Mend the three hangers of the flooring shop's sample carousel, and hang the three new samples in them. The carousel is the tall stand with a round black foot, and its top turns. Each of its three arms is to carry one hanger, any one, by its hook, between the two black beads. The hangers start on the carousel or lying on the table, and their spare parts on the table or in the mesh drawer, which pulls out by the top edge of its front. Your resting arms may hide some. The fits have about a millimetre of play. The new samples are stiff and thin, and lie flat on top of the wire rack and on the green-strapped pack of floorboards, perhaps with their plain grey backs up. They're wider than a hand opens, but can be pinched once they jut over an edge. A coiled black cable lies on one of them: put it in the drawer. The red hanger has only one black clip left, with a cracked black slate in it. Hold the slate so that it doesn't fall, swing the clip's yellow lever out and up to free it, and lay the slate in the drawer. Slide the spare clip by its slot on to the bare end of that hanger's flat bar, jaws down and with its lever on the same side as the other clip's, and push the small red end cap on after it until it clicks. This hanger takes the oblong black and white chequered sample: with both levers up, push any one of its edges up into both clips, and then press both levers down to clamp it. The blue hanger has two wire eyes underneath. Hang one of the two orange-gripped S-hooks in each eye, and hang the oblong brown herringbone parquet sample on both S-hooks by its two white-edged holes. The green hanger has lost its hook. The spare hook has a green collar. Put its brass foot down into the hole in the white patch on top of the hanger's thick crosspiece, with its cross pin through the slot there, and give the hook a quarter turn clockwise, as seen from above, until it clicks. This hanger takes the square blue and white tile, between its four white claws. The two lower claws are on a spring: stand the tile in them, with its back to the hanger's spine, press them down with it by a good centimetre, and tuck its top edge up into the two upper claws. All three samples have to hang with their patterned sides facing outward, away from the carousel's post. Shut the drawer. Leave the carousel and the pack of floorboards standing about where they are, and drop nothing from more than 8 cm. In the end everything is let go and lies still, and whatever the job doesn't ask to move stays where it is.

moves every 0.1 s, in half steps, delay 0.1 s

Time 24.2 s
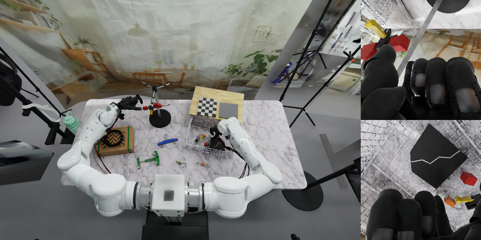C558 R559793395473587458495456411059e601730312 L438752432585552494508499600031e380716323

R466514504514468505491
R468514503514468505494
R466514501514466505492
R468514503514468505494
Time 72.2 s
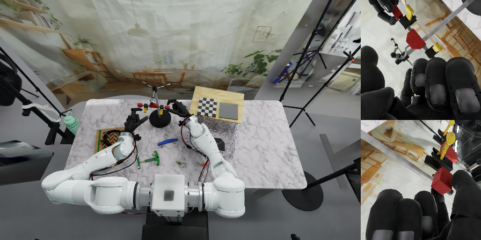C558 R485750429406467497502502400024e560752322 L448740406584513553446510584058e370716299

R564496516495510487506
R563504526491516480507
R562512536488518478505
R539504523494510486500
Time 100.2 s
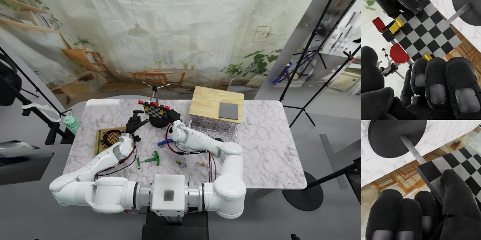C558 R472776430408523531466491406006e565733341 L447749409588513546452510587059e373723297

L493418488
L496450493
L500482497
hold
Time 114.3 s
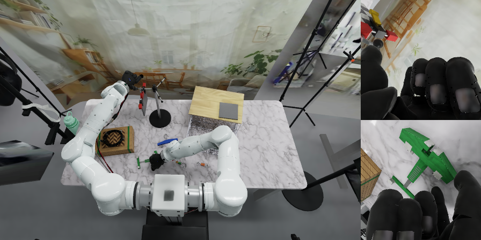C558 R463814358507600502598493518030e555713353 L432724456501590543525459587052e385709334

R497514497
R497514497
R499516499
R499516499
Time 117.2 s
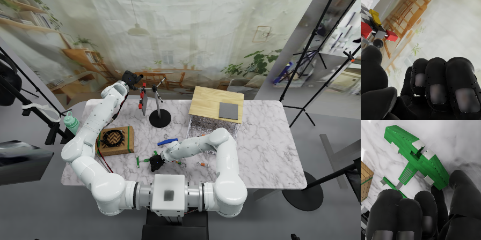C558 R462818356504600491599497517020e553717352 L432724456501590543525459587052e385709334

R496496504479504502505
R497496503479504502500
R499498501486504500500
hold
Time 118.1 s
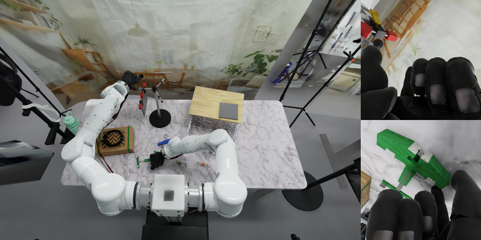C558 R461817357503597477599500514024e552718352 L432724456501590543525459587052e385709334

hold
R499506499501498496500
R499512499503498491500
R499510499503498494491
R501508499501498499491
R503506500500500500485
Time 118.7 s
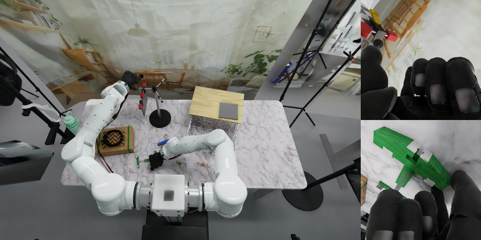C558 R461819357507597479599497515017e550718352 L432724456501590543525459587052e385709334

R501502501500500500489
R501502501501500499493
R501502501501500499493
R501502501501500499493
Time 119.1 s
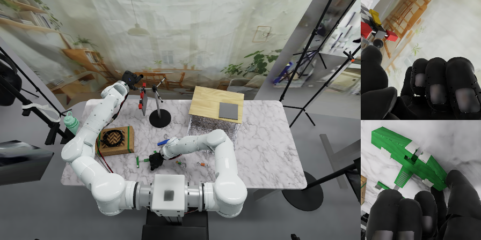C558 R461819357507597478599497515015e551718352 L432724456501590543525459587052e385709334

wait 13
R503474503501500499488
R506446503
R524436509507496496490
R543442513512492490490
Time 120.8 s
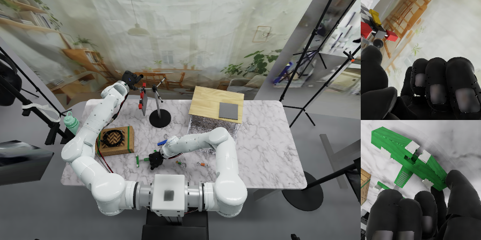C558 R463811357509598480599494516015e554713353 L432724456501590543525459587052e385709334

R550450514512490487490
R553452514512490487490
R558454514514492485490
R561454513512492484490
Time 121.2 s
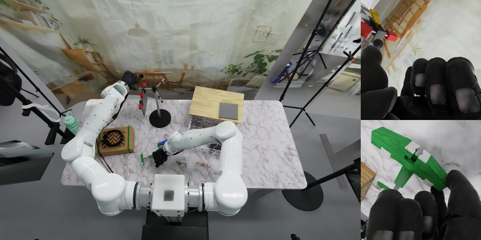C558 R474802360520597490596482521015e560702355 L432724456501590543525459587052e385709334

R538470509507494490490e528472496
R539472511507494490490e530476495 L515506475496504504500
R551466510509494487490 L528512450492506506500
R560456515512494484490 L536518438489508509500
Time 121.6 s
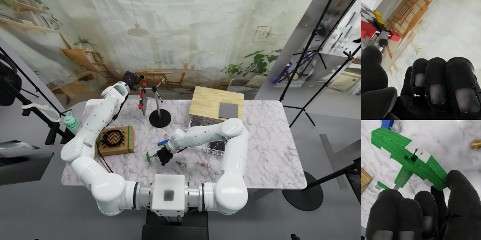C558 R483796362529596497593472524015e566695354 L435724451500592540528462588052e384708333

R540470510508496491490 L521514460492504506500
R540472510508496491490 L520516461495506506494
R554466509509494487490 L524526451492506509494
R563458515512494484490 L531532441489506509500
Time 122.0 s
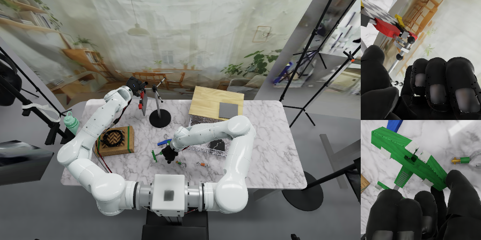C558 R493790364538593504589463525015e570688353 L440728442496594535534468589046e382708330

R540470510508496488490 L521520462493504504500
R540472510508496488490 L519524465495504506500
R553466511509496487490 L523534455493504510500
R563458515512496484490 L532542445492504512500
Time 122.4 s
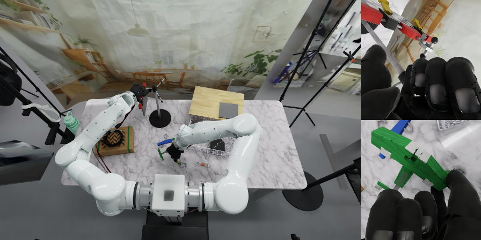C558 R503783366546588511584453525015e574680350 L445733433492595531538475589046e380709328

R540470510510498490490 L520528464495502506500
R538470509511496491490 L520530467495504506500
R550462511512494487490 L521538460493504507500
R557454515514494485490 L531546449492504509500
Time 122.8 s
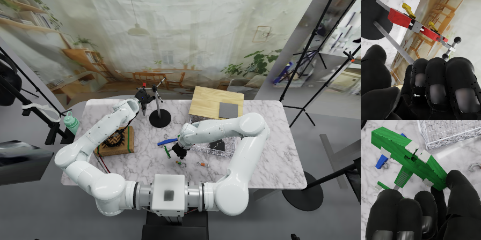C558 R513777368553582519579443524015e579674347 L450740425488596527541480589046e380710327

R537468510511496491490 L517532467495502506500
R536468509512496493490e506456479 L520532467496502504494
R546462513517494488490e506446473 L526540461496502507494
R553452519519492485490 L534552449495504509500e507526498
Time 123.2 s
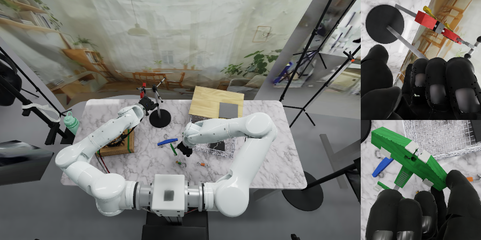C558 R521770371558576529574436521015e582666342 L454747418483596524543485589040e380712326

R531470510511496491490 L523534467496504504500e507520498
R526472510514496494490 L523534467494502503500
R534464516518492492490e505456469 L526538461496502504500
R542456517521492489490e504448463 L536552449495504506500
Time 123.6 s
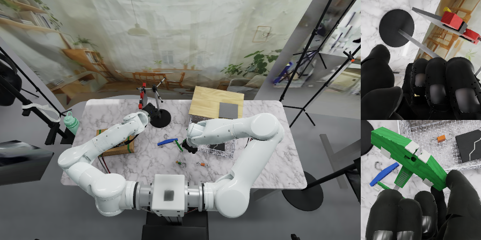C558 R528763373561568540568429517015e584660337 L459754411480595522545489588040e381715326

R527470512512496493490 L522534468496502504500
R516476509513494495490 L522534468496502502500
R516472518520492494490 L526540461497500503500
R519466521522492491490e492466476 L535554448495502506500
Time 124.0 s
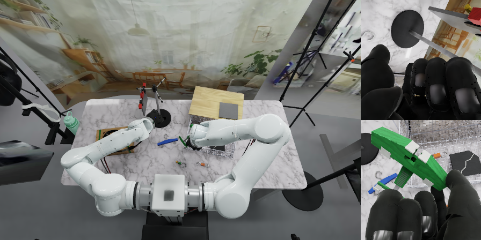C558 R533757377563559551564424510015e584653333 L463761404477595520546492588040e383718326

R512480511513494495490e485468484 L524534465496504504500
R505482515514492494490 L523534467497502503495
R502482521520492494490 L524542462497500503495
R498478526522490494490 L535556448494502503500
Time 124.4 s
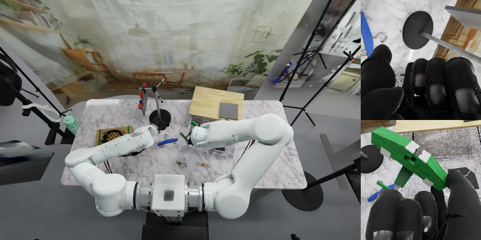C558 R534753381562549561560420504015e583649331 L468769396475595519547495588035e385722326

R498488511511492497490 L522534468
R492492514513492498490 L523534467497502503500
R487490523518490495490e476492511 L527540462
R482492525521490495490e471494517 L536554446496502504500
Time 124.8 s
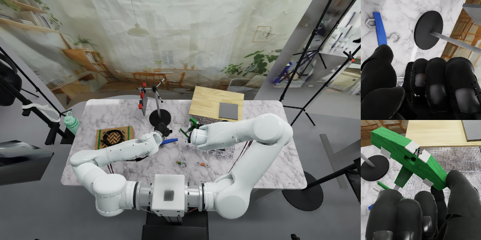C558 R533750385560540570557418498015e581649331 L473776390473594519548496588035e388726327

R489496515513492495490 L521536465
R485504513511492497490 L523534467e521530495
R474504522517490497490 L526542464502498504500e528538493
R467506527521488495490 L536556449
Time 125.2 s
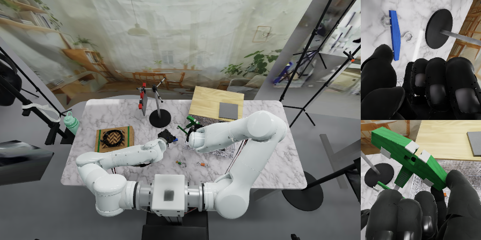C558 R529750390556529578555417491015e576649335 L478784383470593519548497588035e392731327

R479504516513492498490 L524536465
R476510514511492497490 L524534468497500503500
R468512522518490495490 L530540465500500506500
R460518523521488495490 L541552451500502506500
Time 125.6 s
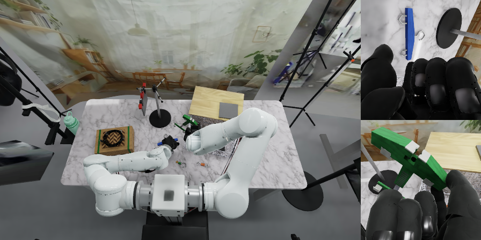C558 R524751394551517584553417484015e570652340 L483791376468593519548499588035e398737326

R475514512511494497490 L524534468
R479514511511492497490 L527532468497498503500
R475512518518488495490 L534538466502496504500
R475520515517490494490 L544546456
